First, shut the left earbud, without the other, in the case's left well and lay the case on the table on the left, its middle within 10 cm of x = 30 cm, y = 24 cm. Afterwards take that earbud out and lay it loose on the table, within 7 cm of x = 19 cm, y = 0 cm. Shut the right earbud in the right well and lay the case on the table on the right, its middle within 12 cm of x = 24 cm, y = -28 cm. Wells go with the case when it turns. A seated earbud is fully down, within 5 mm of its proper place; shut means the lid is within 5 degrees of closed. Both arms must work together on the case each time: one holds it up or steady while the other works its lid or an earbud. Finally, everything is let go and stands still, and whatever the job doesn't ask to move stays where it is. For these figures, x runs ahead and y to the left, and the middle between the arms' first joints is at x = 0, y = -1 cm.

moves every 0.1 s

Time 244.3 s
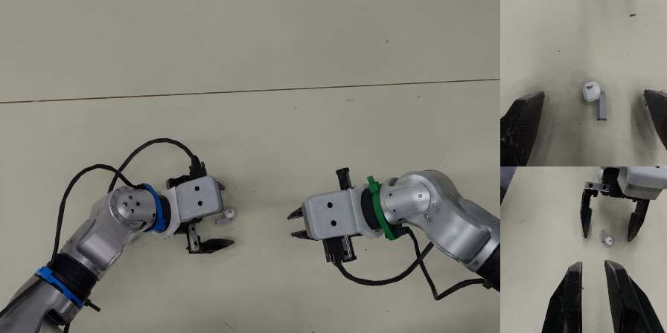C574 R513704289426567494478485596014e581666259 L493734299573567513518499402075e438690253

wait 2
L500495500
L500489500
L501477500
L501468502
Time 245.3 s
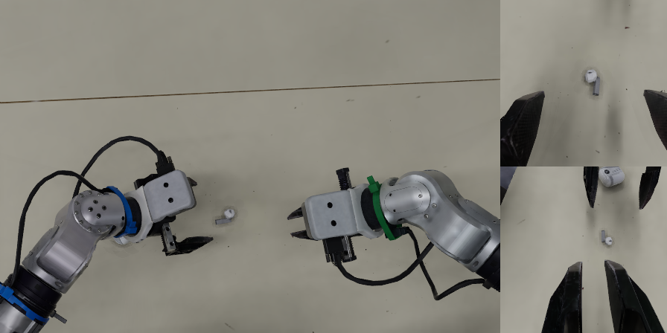C574 R513704289426567494478485596014e581666259 L483721297571567521531497405075e430682247

L469489496502489497500
L468490498503489497500
L465494497503489497500
L464495498503489498500
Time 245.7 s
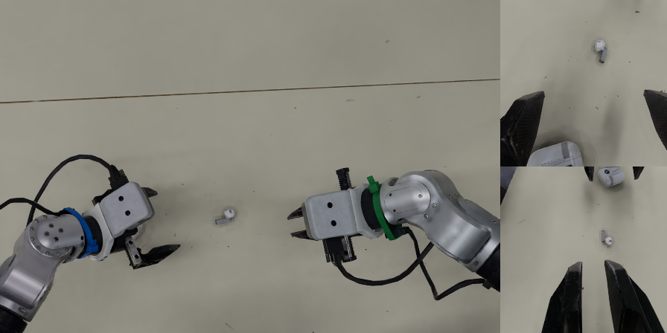C574 R513704289426567494478485596014e581666259 L471720294569565531544497410075e425678237

L464496500504489497500
L465499500504489498500
L466500500503490498500
L475498501503492499500e499499487
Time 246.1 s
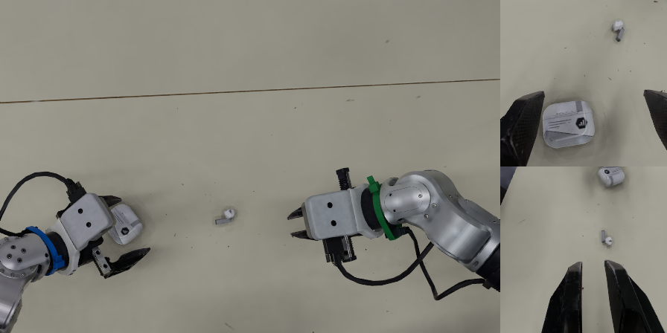C574 R513704289426567494478485596014e581666259 L460721293566563541554498416075e424675230

L479501501502493500500e500503490
L483505501502494500500
L483508500501495501500
L485508499501495501500
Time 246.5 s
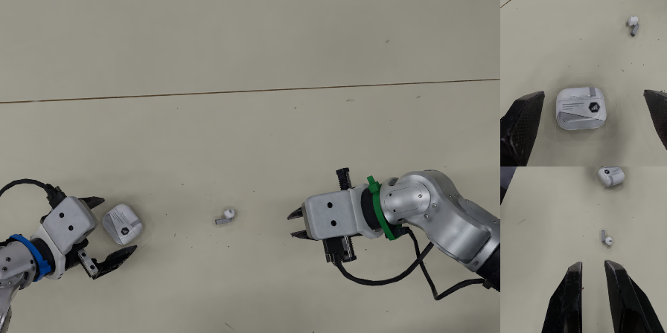C574 R513704289426567494478485596014e581666259 L456722293564560547560498420075e424676227

L487507498500496501500
L488506498500496501500
L488506498500497501500
L488507498500496502500
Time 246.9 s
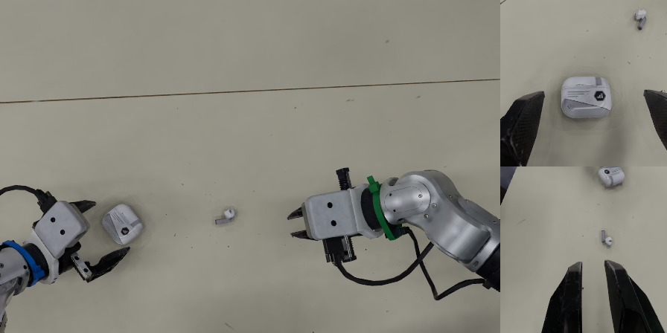C574 R513704289426567494478485596014e581666259 L453723292563560550563498423075e424677226

L490507498500497502500
L493505498
L494503498
L495503498
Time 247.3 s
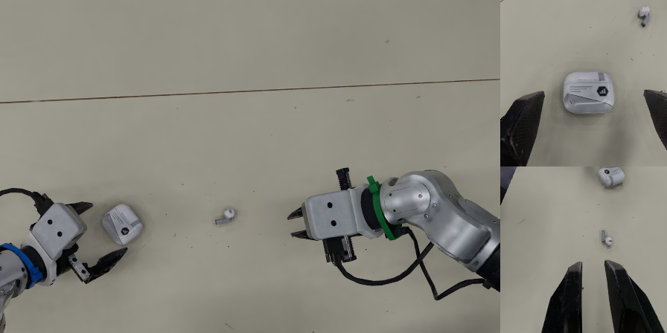C574 R513704289426567494478485596014e581666259 L452724292562560551564498423075e424677226

L495503498
L495503498
L496503498
L497502498
L498501499
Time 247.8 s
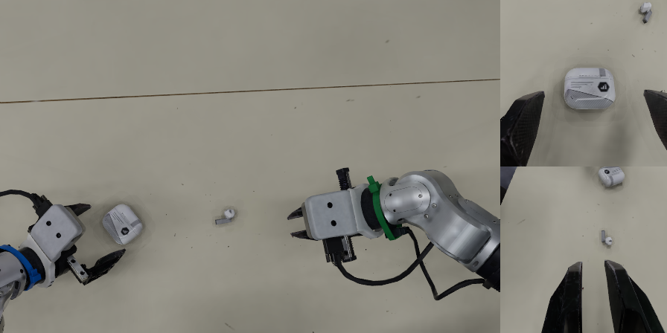C574 R513704289426567494478485596014e581666259 L451725292561561551565498424075e424677225

hold
hold
hold
L502506502500500500494
L504512504500500500494
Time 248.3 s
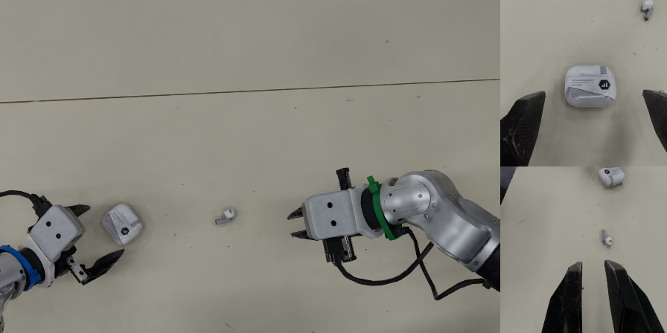C574 R513704289426567494478485596014e581666259 L451726292561561551565498424072e425678226

L506516505
L506515506
L506513505
L505508504
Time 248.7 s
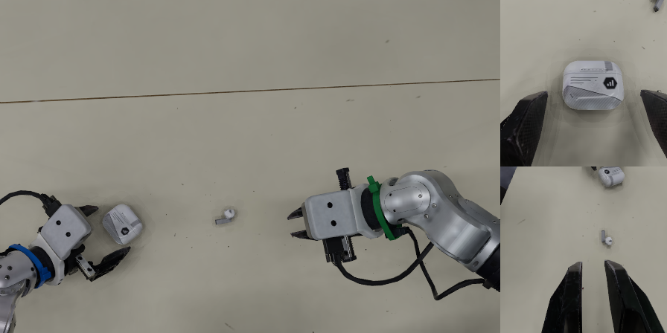C574 R513704289426567494478485596014e581666259 L452731293561561550565498424070e426682227

L505505504
L505504505
L506505505
L506506504
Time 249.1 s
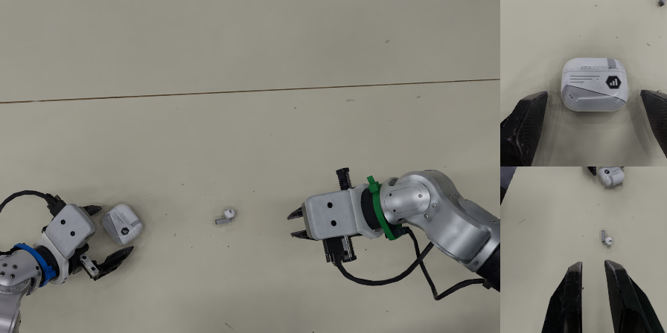C574 R513704289426567494478485596014e581666259 L453733294560562550565498424070e426684228

L506506505
L506504504
L505501503
L504499503
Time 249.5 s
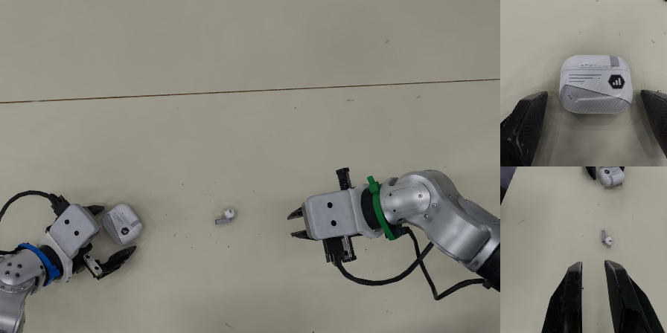C574 R513704289426567494478485596014e581666259 L453735294560562550565498424070e427686229

L504498503
L504498503
L505497503
L504498502
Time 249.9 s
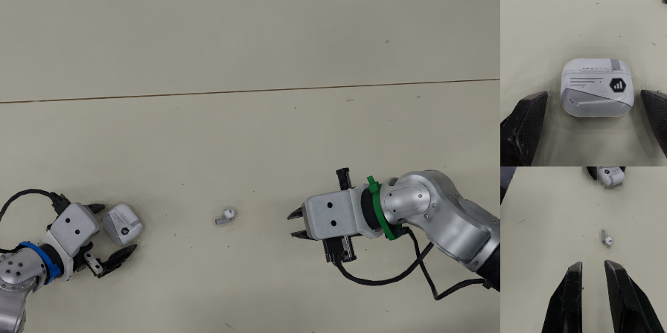C574 R513704289426567494478485596014e581666259 L454735295561561551565498424070e427686229

L503499501
L502499500
hold
hold
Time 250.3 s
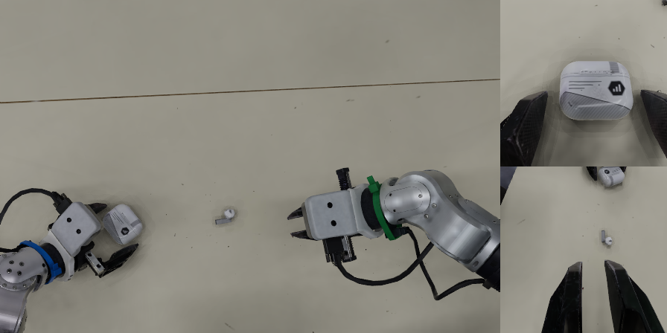C574 R513704289426567494478485596014e581666259 L454735295561561551565498424070e427686229

hold
hold
R500501500500500500540 L500500500500501500460
R500501500500500500540 L500500500500501500460
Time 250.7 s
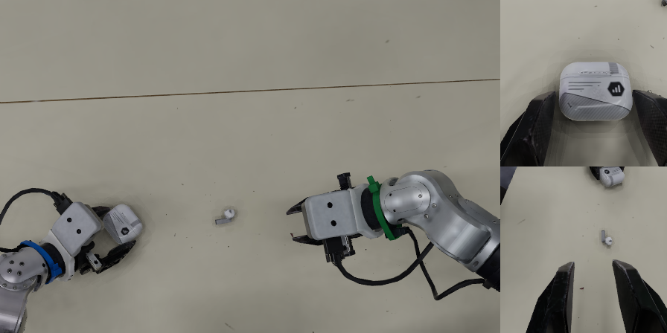C574 R513704289426567494478485596036e581666259 L454734295561561550565499424055e427686229

R500501500500500500540 L499500501500500500460
R500501500500500500532 L499500501500500500460
R500501500500500499519 L499500500500500500460
R500501500500500499507 L499500500500500500460
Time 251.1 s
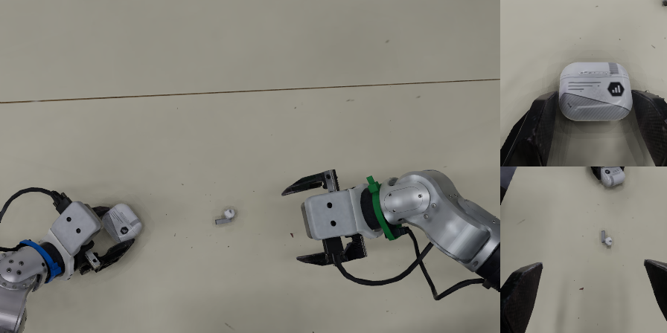C574 R513704289426567494478485596076e581666259 L454734295561561551565499424054e427685229

L505486499501502499490
L509472498502504499490
L511468497503505498490
R500500499 L519471494503507497490
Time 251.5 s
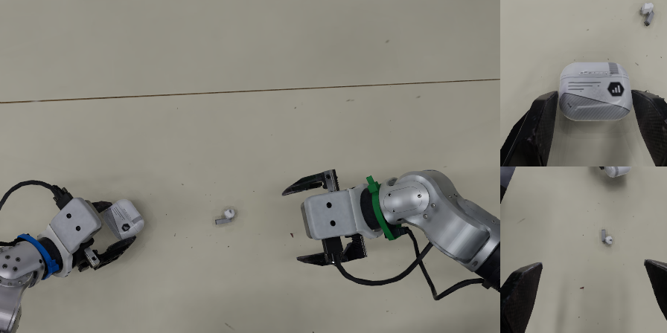C574 R513704289427568494478485596076e581666259 L457726295564560549560501420054e425681229

L526473492504509496490
L525476492504508496490
L528479491504508496490
L532481490504509497490
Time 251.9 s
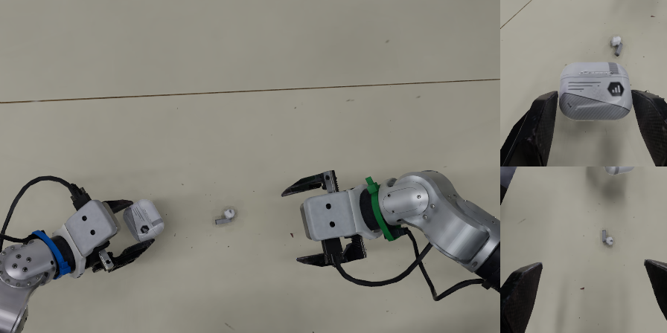C574 R513704289427568494478485596076e581666259 L466719293571554545551504414054e425679228

R500501500500501499500 L530484490503509497490
L532486490503510497490
L536485491505510497490
L534488490504510497490
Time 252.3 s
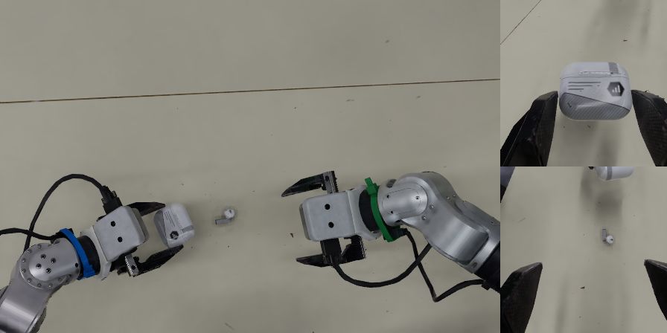C574 R513705289427568494478485596076e581666259 L477713290578550539541507409054e425679230

L535491489504510498490
L537492490505511498490
L534494490504510498490
R491502498 L532497491504510498490
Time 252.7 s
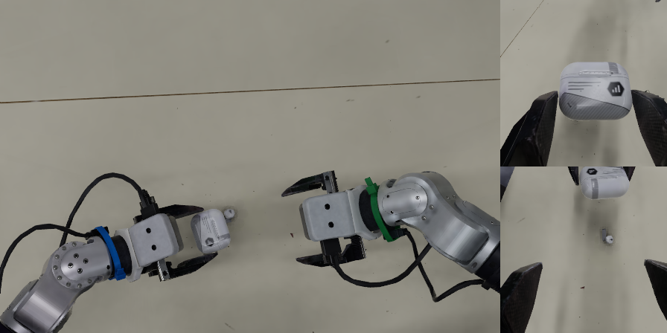C574 R513705289427568495478485596076e581667259 L489710288583545532530512405054e426682234

R483504497 L529499492503509498490
R479505496 L528498493504509498490
R484504497 L520500494502506500490
R486504497 L511501495501503500490
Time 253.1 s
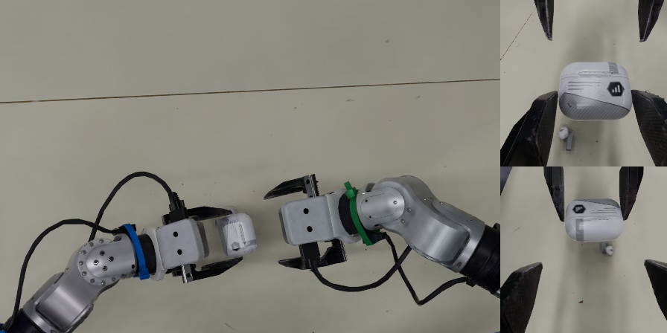C574 R507706288427569495478484596076e579668262 L497709287586543526522515404054e428686237

R487503497 L505501497
R487503496 L502500498
R489502497 L502500498
R490502497 L502499498
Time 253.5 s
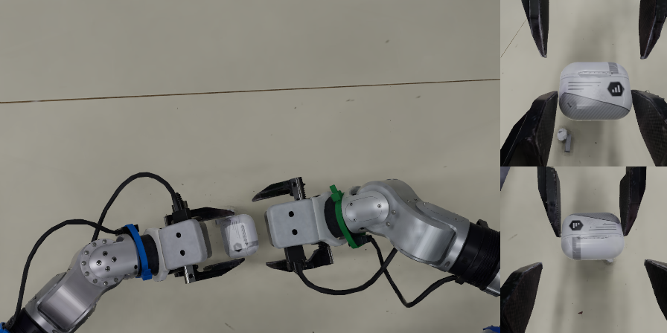C574 R504707288428569496479484596076e577669265 L497710286586543526522515404054e428686238

R490502497 L502499498
R490502497 L502499498
R491501497
R494500497
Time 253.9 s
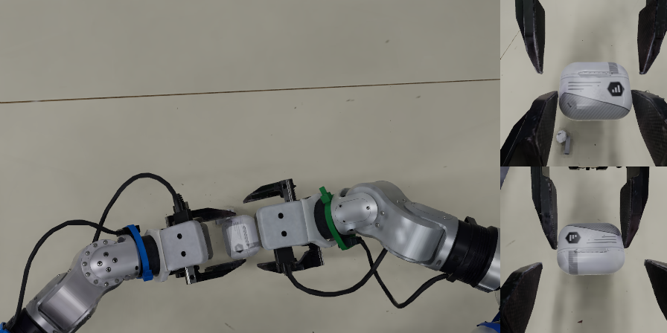C574 R501708287428569496479484596076e575670266 L498709286587542526521515403054e428686238

R497500497
R498500498
R498499498
R498499498
R498499498
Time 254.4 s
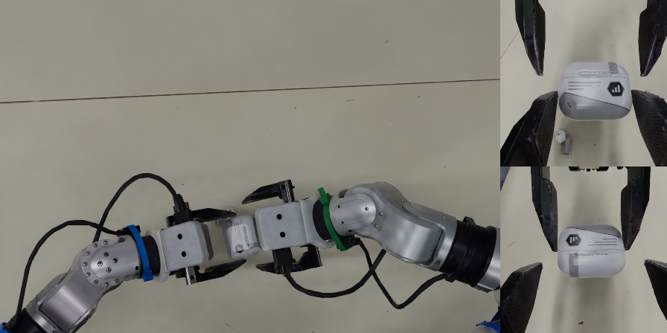C574 R501708287428569496479484596076e575670267 L498709286587543526521515403054e428686238

R498500498
R499500499
hold
hold
hold
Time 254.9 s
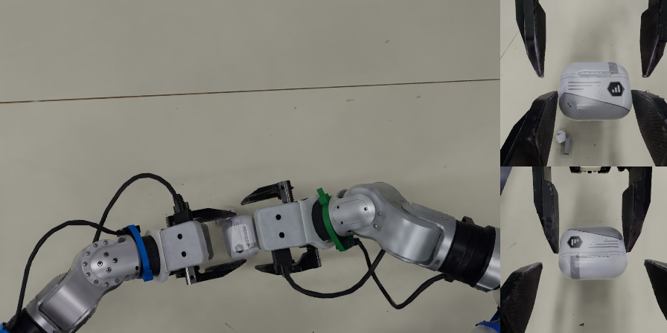C574 R500708287428569495478484596076e575670267 L498709286587543526521515403054e428686238

R499500500501499500460
R499500501501499502460
R499500501501499501466
R500500501501499501477
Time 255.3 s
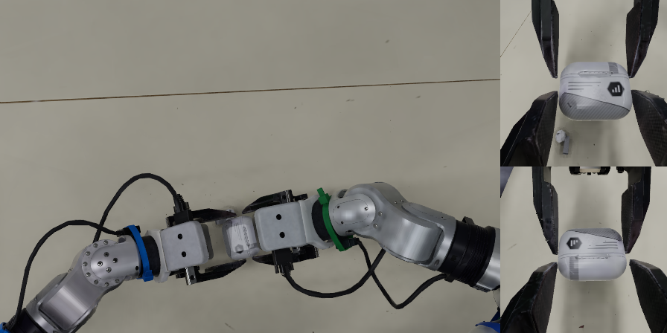C574 R500708287427568495478484596053e575671266 L498709286587543526521515403054e428686238

R500500500501499500478
R500499500501499501478
R501497499498499508490 L500498499500502495490
R502494498495498515490 L501496498499503490490
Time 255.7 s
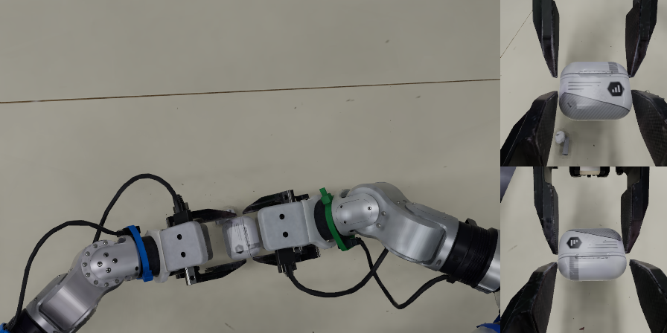C574 R500708286424564493479485597053e576672265 L498709286588541525521514403054e429687237

R502492498493497520490 L501494499499503486490
R502490499493497522490 L500492500500503485490
R502489499494498523490 L500491499500503484490
R502488499494499523490 L501490499500503484490
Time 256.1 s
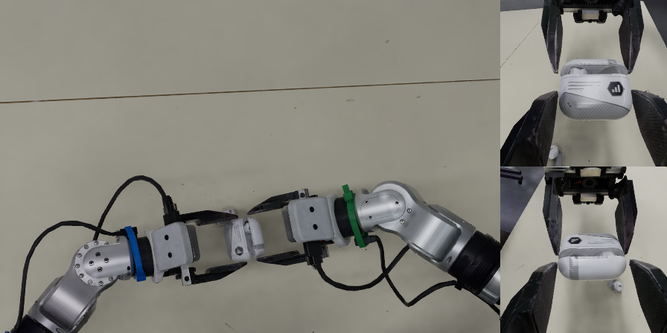C574 R502706286411543486480489597053e578678261 L498708285594526521519510402054e431691235

R502488498493499523490 L501490499500503484490
R502488498493499523490 L501490498499504483490
R502489498493499524490 L501490498499504483490
R502489497493500524490 L501489498499504483490
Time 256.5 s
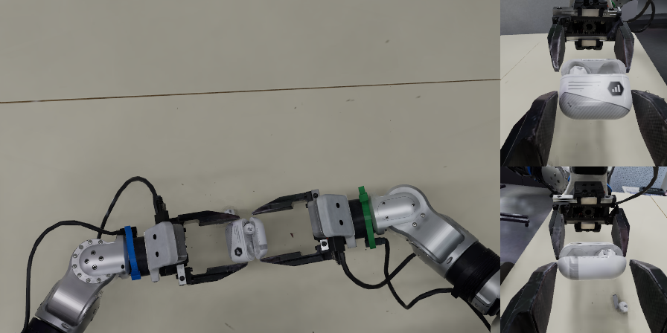C574 R503703285403517484483493598053e578685257 L499706284598509517517506402054e434696234

R502489497494500524490 L501489497499503483490
R502489496494500524490 L502489497499503483490
R501490496494500524490 L502490497499503483490
R501490496494501524490 L502490497498504483490
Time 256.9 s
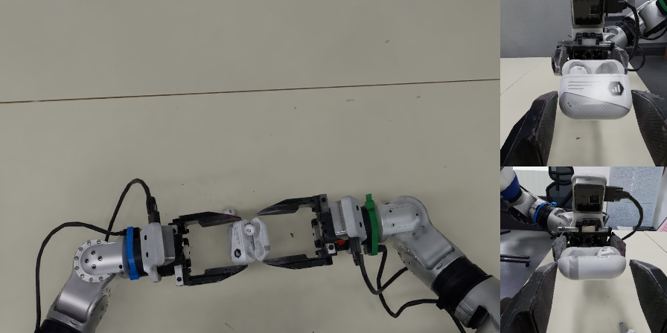C574 R504700285402488485485496599053e574693254 L499704283599492513514503401054e437700234

R501491496494502523490 L502491497498504483490
R501492496495502523490 L503491497498504483490
R501492496495502523490 L503492498498504484490
R501493496495502523490 L503492498497504484490
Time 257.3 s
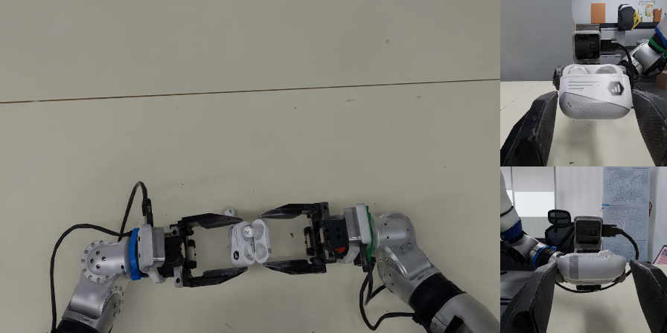C574 R504698283409461489489499599053e569700251 L499701282596473509510501401054e442704234

R501495497497501515490 L503494499498503489490
R500497498499500507490 L503496500498502495490
R500499498 L503498500
R499499498 L502498500
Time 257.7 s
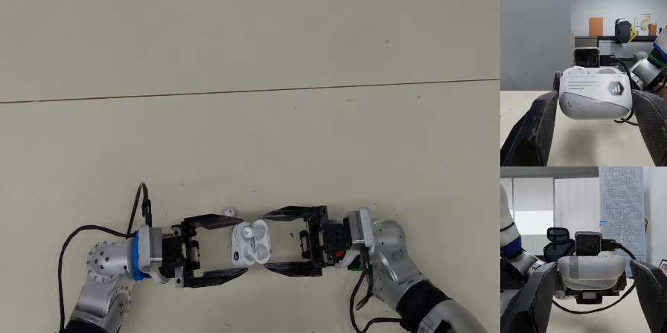C574 R504697283412453491490500599053e566703250 L500700282594468509509500400054e443705235

R499499498 L502498500
R499499498 L502498500
R499499498 L502498500
R499500498 L502499500
hold
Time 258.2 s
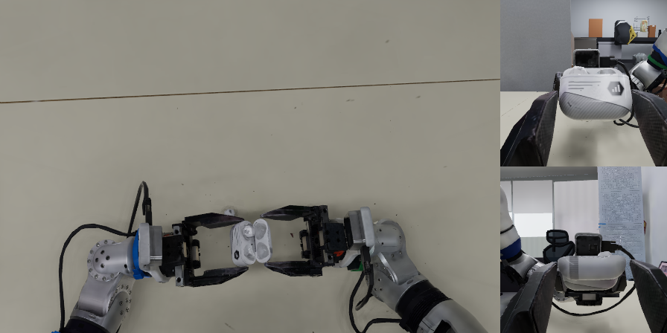C574 R505697283413451492490500600053e566703250 L500700282594467508509499400054e443705235

hold
hold
R501500498499499500514
R503500498500499500511
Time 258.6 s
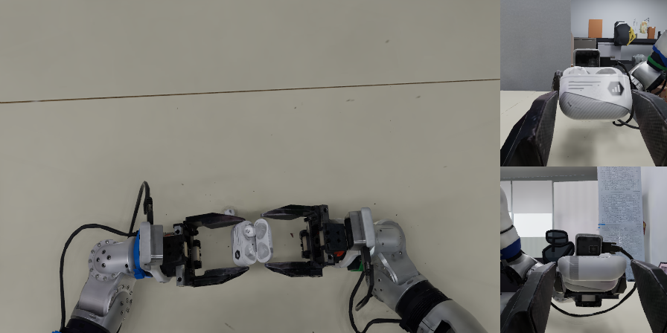C574 R505696283413451491490499600058e566703250 L500700282594467509508497400054e443705235

R502500498499499500508
R502502500
R513509501
R523515503
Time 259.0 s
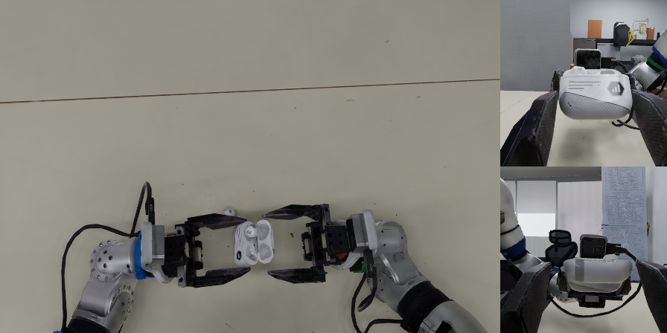C574 R506697282413451489489498599062e567703250 L501700282594467508508497400054e443705235

R521514504
R513508506501500492500 L499502501501498504490
R505504504504499484500 L499505501501498508490
R502504504506498478500 L499506501501497511490
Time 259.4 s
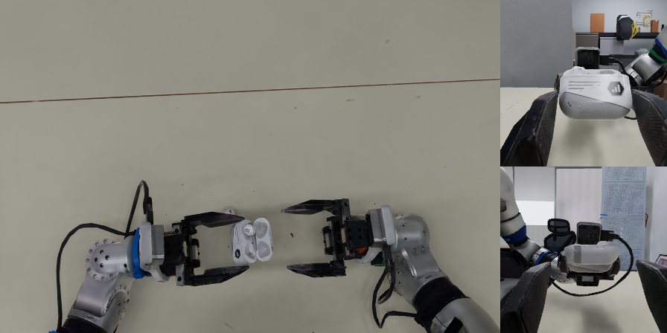C574 R511699284409461488489495599062e570700251 L500701283595472510510499400054e442704235

R497505502506497477500 L500508500500497512490
R495505504506497478500 L499507500500497512490
R495505504507498478500 L499508499500497512490
R495506505507499478500 L498509499499497512490
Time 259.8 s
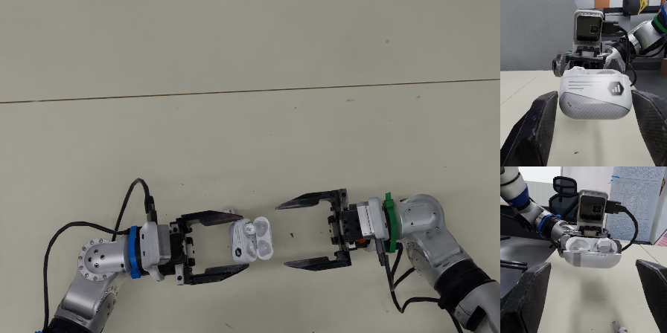C574 R510700285403483482484489598062e574694254 L500702283598484512513503401054e439701235

R495506504508499477500 L499509500499497512490
R494505505508500477500 L498509500499496512490
R495505505508501477500 L498509500499496512490
R495505506508502478500 L498508500499496512490
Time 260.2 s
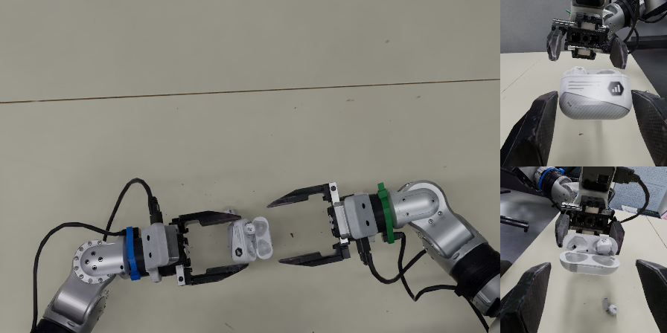C574 R507701286403515480478481596062e578685257 L499705284599500516516505401054e435697234

R495506506509502478500 L498509500499496512490
R495506506509503478500 L498509500499496512490
R496506507510504477500 L498509500500496511490
R496506507510504478500 L498509500499497511490
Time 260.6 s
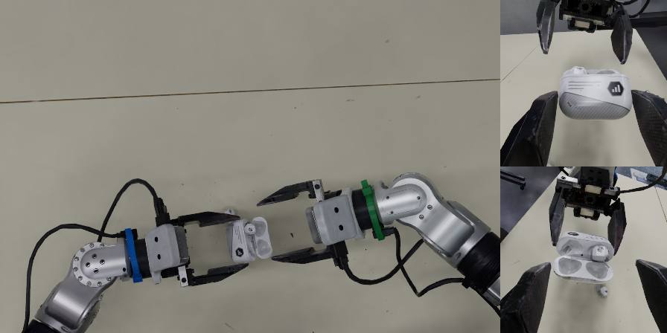C574 R505702287410540485473474593062e579678259 L499707284597513520519508402054e432694234

R496507507510505479500 L498508500499497511490
R499507506506505485500 L497506500499497509490
R501508506506505486500 L498504500500498507490
R500507507506505486500 L499503501501498507490
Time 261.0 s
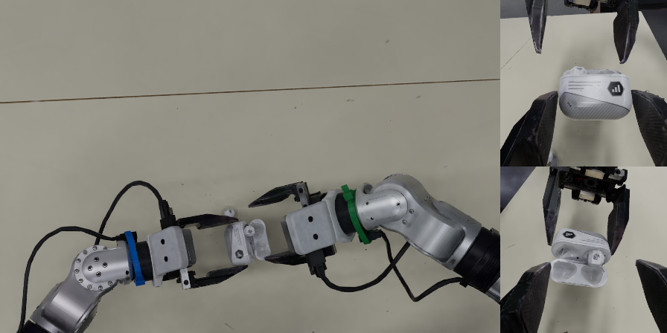C574 R503704287418556491470471591062e578673262 L498709284595523522521509403054e431692234

R499507508508505485500 L498504502501497508490
R501506507505505490500 L499503501501498506490
R502504506502504495500 L499502501500499503490
R503501507501504498500
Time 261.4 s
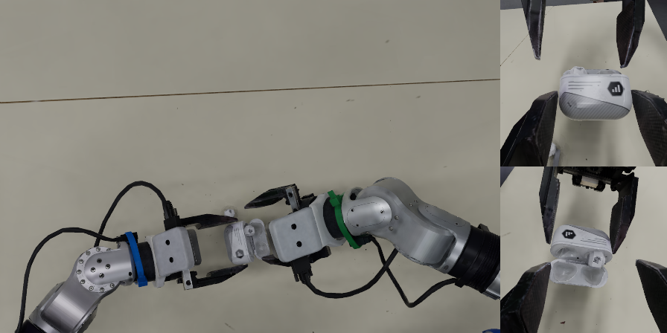C574 R502705287424564495468469590062e577672264 L498709284593528524522511403054e430690234

R503500507501503499500
R503499507501503499500
R503499507
R503499506
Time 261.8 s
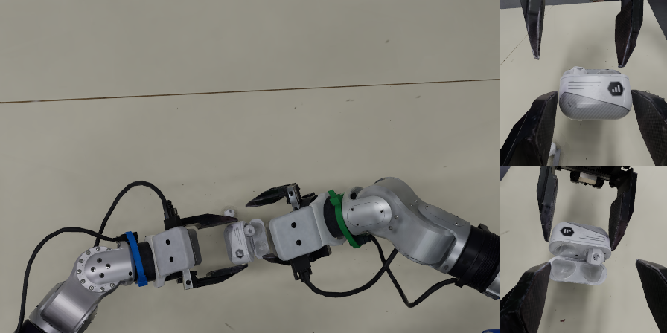C574 R502706288424565496469469590062e577672264 L498710284593528524522511403054e430690234

R502499505
R501499503
hold
hold
